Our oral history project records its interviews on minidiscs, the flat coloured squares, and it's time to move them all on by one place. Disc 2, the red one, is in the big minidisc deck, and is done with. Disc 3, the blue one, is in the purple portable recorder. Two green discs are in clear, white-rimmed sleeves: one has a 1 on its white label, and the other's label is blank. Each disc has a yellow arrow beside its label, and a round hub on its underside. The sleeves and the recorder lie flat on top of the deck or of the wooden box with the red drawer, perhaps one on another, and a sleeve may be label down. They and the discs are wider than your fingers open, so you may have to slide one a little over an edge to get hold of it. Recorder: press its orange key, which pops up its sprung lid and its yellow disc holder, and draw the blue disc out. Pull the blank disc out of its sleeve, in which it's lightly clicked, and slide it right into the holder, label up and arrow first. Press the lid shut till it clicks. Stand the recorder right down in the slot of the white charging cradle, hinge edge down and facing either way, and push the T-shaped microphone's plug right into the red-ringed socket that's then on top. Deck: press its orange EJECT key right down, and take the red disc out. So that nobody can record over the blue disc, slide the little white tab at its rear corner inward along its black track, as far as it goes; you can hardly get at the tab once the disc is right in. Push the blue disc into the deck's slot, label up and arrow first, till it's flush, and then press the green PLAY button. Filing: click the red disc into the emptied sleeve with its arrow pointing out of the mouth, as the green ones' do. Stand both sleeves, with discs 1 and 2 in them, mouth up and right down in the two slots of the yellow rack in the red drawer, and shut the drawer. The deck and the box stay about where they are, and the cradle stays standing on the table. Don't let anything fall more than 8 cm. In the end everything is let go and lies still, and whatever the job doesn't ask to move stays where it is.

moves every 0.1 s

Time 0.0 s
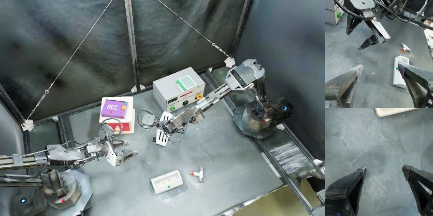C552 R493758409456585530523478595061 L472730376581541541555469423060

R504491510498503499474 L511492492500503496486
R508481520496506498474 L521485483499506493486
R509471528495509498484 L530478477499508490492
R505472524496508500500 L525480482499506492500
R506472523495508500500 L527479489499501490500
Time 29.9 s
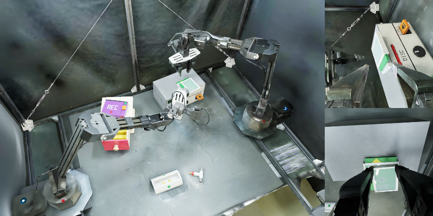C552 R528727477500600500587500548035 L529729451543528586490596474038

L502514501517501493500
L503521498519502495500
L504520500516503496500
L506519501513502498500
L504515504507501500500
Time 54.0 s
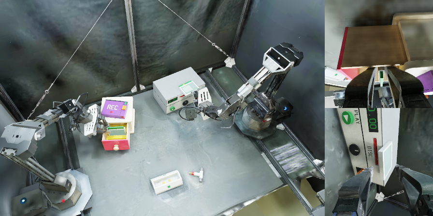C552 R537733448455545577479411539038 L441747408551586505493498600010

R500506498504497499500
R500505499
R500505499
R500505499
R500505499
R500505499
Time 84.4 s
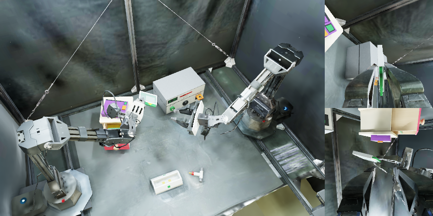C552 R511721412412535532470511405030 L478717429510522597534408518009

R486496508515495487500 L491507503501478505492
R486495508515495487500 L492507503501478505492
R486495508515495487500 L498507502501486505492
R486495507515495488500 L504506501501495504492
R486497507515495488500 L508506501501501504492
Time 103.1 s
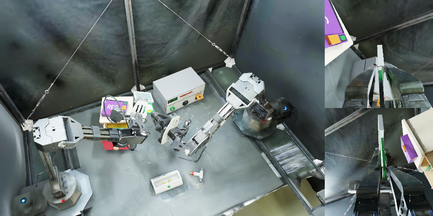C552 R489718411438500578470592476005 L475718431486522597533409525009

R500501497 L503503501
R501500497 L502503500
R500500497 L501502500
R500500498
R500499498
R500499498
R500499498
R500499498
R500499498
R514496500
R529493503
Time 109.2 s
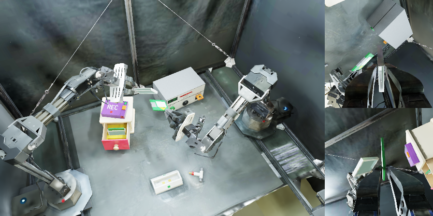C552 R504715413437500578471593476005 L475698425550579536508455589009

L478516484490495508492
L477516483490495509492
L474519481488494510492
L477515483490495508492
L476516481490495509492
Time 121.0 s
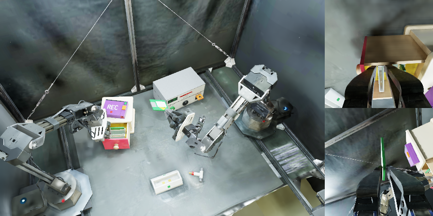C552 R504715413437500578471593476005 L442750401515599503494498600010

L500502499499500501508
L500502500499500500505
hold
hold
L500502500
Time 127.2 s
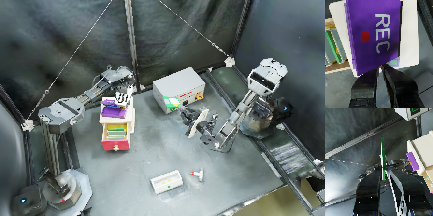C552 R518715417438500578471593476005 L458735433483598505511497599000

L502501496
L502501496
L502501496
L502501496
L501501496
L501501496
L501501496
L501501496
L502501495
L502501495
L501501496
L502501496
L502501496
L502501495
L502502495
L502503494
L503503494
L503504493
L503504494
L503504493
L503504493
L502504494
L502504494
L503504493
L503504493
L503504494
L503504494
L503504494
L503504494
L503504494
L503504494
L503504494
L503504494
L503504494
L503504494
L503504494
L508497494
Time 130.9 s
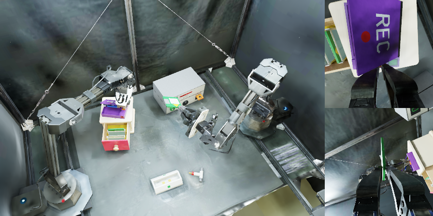C552 R518715417438500578471593476005 L458735433483598506511496599000

L513491493
L517485493
L520478494
L516469496
L511461498
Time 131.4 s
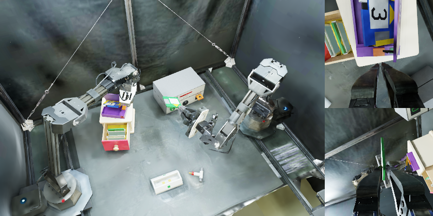C552 R518715417438500578471593476005 L462730431482598503511499599000

L506456499
L505454499
L505453498
L504452499
L505467498
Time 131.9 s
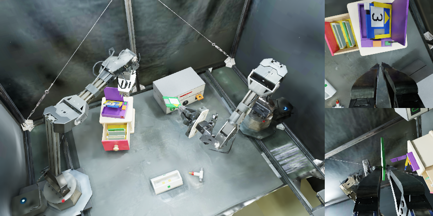C552 R518715417438500578471593476005 L463712431482598503510499599000

L504480498503501499500
L503490498
L504492498
L504492498
L503492498
L503492498
L503492498
L503492498
L503492498
L503492498
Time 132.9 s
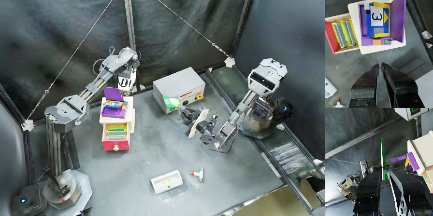C552 R518715417438500578471593476005 L463710431482598504511498599000

L501492499
L500494500
L500494500
L500494500
L499494500
L500494500
L500494500
L500494500
L500495500
L500494500
L500495500
L500495500
L500495500
L499495500
L500496500
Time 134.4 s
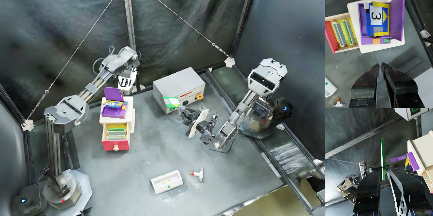C552 R518715417438500578471593476005 L464709431482598505511497599000

L500498500
hold
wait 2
L498501499499508503527
L495502498499515505527
L494503497499520506519
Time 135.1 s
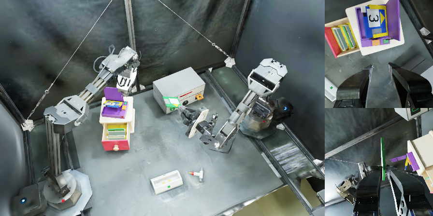C552 R518715417438500578471593476005 L463709431481598506519497598024

L494505497499521507500
L493507497498522508500
L493508496498522508500
L493508497498521508500
L493507497499521508500
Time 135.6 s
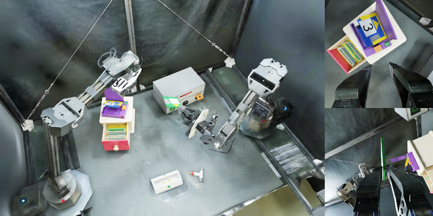C552 R518715417438500578471593476005 L461710430474596513553503585026

L493507497498521508500
L493506497498522508500
L493507497498521508500
L492508497499521508500
L493508497499522508500
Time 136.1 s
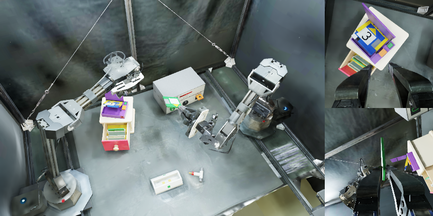C552 R518715417438500578471593476005 L458711429470593519575511565026

L493508498499522508500
L492507498498522508500
L492508497498521508500
L492508498499521508500
L493508497499521508500
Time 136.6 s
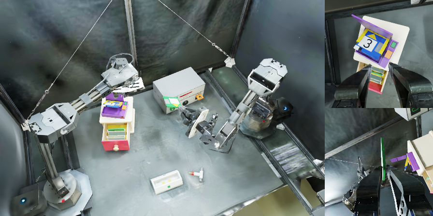C552 R518715417438500578471593476005 L456712428468591528591521537026

L494508498499522508500
L494508498499522508500
L493509498498522508500
L493509498498522508500
L493509498498521508500
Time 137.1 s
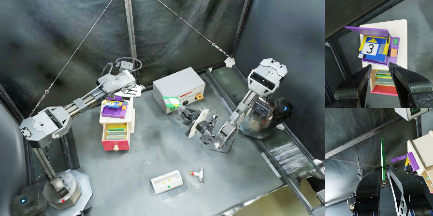C552 R518715417438500578471593476005 L453714426470588537595531501026

L493509498499521508500
L494509498499521508500
L494509498499522508500
L494510497498522508500
L494510497498522508500
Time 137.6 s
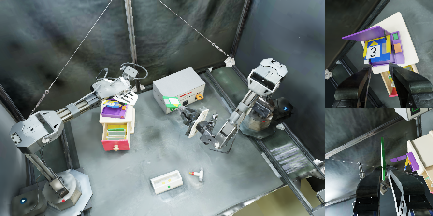C552 R518715417438500578471593476005 L450715425475586545586541470026

L494510498498521508500
L494510498499521508500
L494510498499521508500
L494511498498522508500
L494511498498522508500
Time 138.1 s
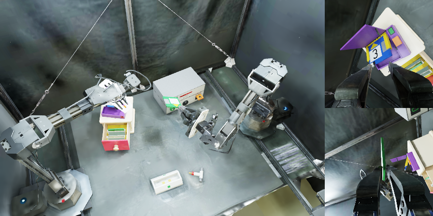C552 R518715417438500578471593476005 L448716424483584551566548442026

L493512498498521507500
L492512498498520507500
L491512499498519507500
L491513499497519508500
L491513499497520508500
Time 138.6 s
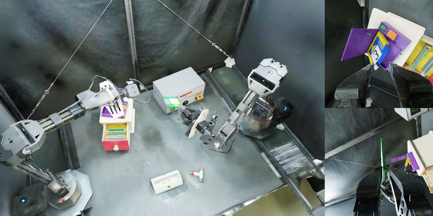C552 R518715417438500578471593476005 L446717423492584554537553424026

L491513498497520507500
L491514498497519507500
L492514498497519507500
L492514498497519507500
L492514498497519507500
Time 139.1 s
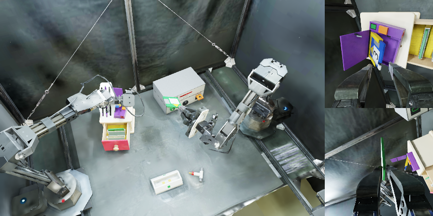C552 R518715417438500578471593476005 L444719422501584554504554416026

L492514498497519507500
L493513499497512504500
L496512499497504502500
L497512499497500501500
L498512500497499501500
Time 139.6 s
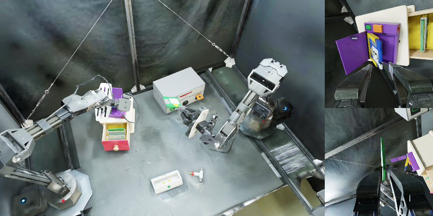C552 R518715417438500578471593476005 L442719422505585553489553416026

L498512500
L498512499
L497512500
L498512500
L498512500
L498512500
L498512500
L498512500
L498512500
L498512500
L498512500
L498512500
L498511500
L498512500
L498512500
L498511500
L498511500
L498512500
L498512500
L498512500
L498511500
L498512500
L498510500
L497510501
L498510500
L498510501
L498510501
L498510501
L498510501
L498509500
L498509500
L498509500
L498509500
L498509500
L498509500
L498509500
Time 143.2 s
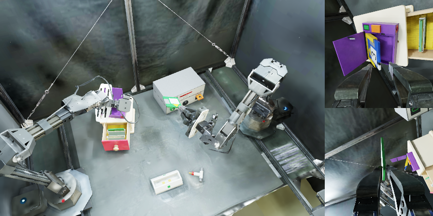C552 R518715417438500578471593476005 L442720421504585552489552415026

L499507501
L499504501
L499502501
L499502500
L500502500
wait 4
L499504502507500499500
L499506504514500499500
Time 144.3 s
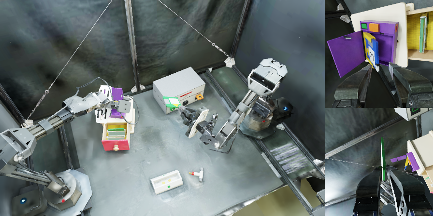C552 R518715417438500578471593476005 L441723422503584554491554417026

L500506504520501498500
L503504503522502498500
L504504503522503499500
L503505503521503499500
L504504505516503500500
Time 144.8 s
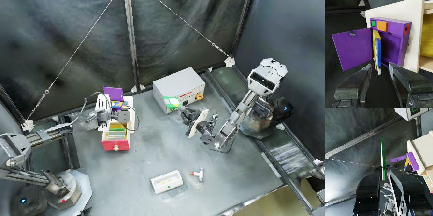C552 R518715417438500578471593476005 L440726425504563577495577437026

L503504506511504501500
L503503505507503502500
L503504505503502501500
L502504505
L502504504
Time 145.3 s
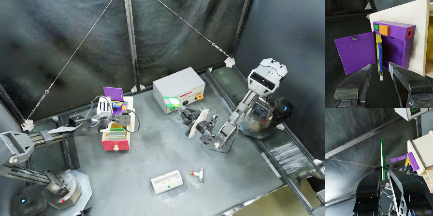C552 R518715417438500578471593476005 L442728427507557582491582443026

L500504506
L500504507
L500502507
L500500505
L500497503
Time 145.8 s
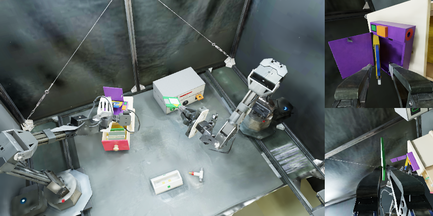C552 R518715417438500578471593476005 L441730429507558581491581443026

L501496503
L501496503
L501496502
L501496502
L501496502
L501496502
L501496502
L501496502
L501496502
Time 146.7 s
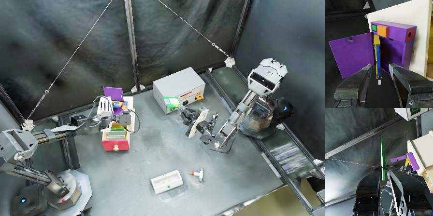C552 R518715417438500578471593476005 L441730429507558581491582443026

L501497502
L501497502
L500498501
hold
hold
hold
L500498501
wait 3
L500499501501499500474
L500499501501500500474
L501499500500500500487
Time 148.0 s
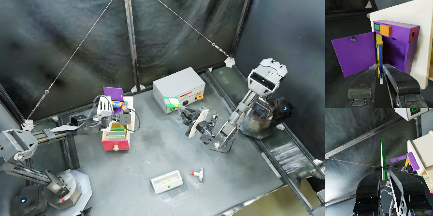C552 R518715417438500578471593476005 L441729429506557582492582444004

hold
hold
hold
hold
hold
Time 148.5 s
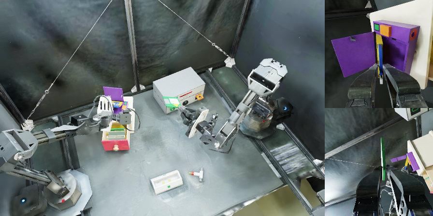C552 R518715417438500578471593476005 L441729429506557582492582443004

hold
hold
R510489497497495501497 L500497495
R519478496494491502497 L499494490
R520477495494491503497 L500494490
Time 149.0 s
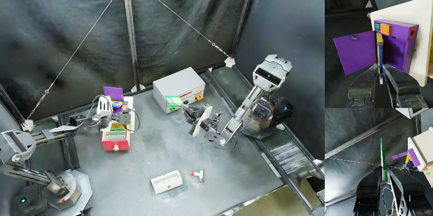C552 R522711417433503574471591470005 L441728428506557582492582444004

R522476495494490503497 L499494488
R524473496493489503497 L498494486
R520477495494490502497 L498496487
R521477495494490502497 L498497486
R524476495494489502497 L497497485
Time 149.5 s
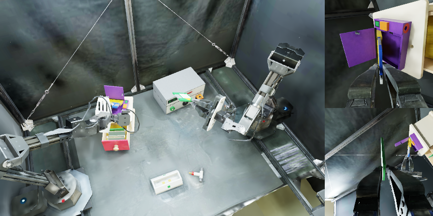C552 R531700415423506563472586457005 L441724424506556582493583444004

R521479496495490502497 L498497486
R521478495495490502497 L497498486
R523476495494489502497 L497497485
R520480495495490502497 L497499487
R521479495495490502497 L506497485501500502497
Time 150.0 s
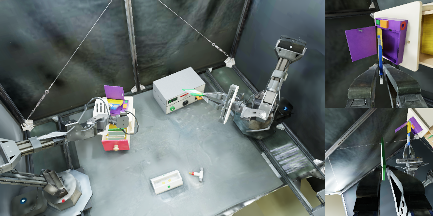C552 R541690413413509549477580444005 L441720419506556583493583444004

R523476495495489502497 L514495483502499502497
R520480494495491502497 L515495485502499501497
R501490501498495500497 L524494492505498501497
R483498509 L532493498507496501497
R473501515 L541492499509496501497
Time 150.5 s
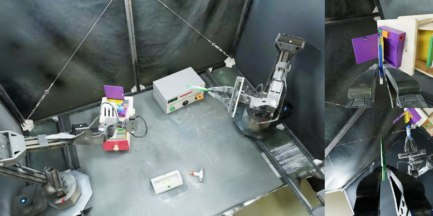C552 R543683414409510540481576437005 L450717415502551586494586449004

R480501511 L530494499507498501497
R489501503 L530495502507497501497
R496501498 L533496506508496501497
R498501498 L540495507510495501497
R498501497 L530496505508497501497
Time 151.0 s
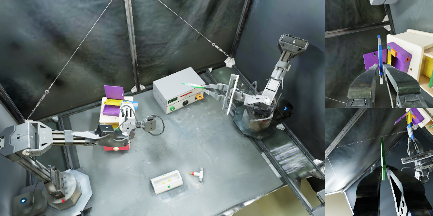C552 R540683416409510540481576437005 L465716417496541591495591459004

R498502498 L530496507508497501497
R498501498 L533497511509496500497
R498501498 L539496513511495500497
R498501498 L528497509508497500497
R498501498 L528497511508497500497
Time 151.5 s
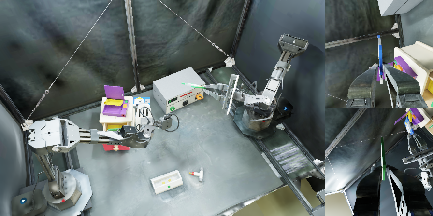C552 R540683416409510540481576437005 L478715422490530595496595469004

R498501498 L531497515509496500497
R498501499 L535498518511495500497
R498501498 L524497514508497500497
L523497516509497499497
L526497521510496499497
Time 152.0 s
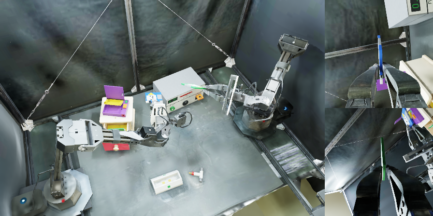C552 R539684416409510540481576438005 L492717428485519597496598480004

L530498526511494499497
L519496521508495499497
L516498523508495500497
L519497527509496500497
L519499530509495500497
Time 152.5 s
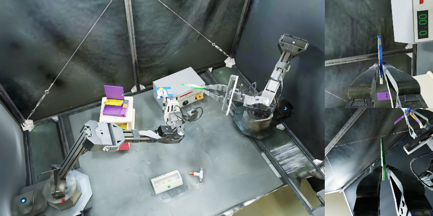C552 R539684416409510540481577439005 L503720438479508597496599491004

L514496525508496499497
L509499519507497499497
L507501515506498499497
L505502513505498499497
L503499512504498499497
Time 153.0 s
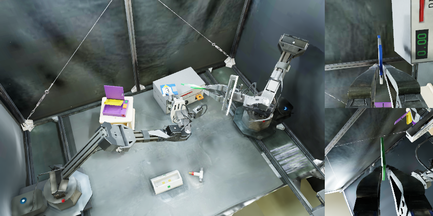C552 R539684416409510540481577439005 L508724444476502597495600496004

L502497510504498499497
L499497507503499499497
L498497504
L498497503
L498499503
